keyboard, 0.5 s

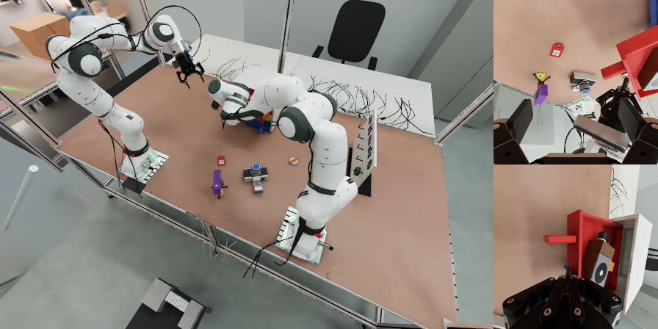R -43 824 986, 28 82 49, 40 -57 72, 0. L -282 695 1065, 41 79 -46, 84 -13 53, 88. Camera 1069, 0 81 59, 100 0 0

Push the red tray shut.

R> d29 w53
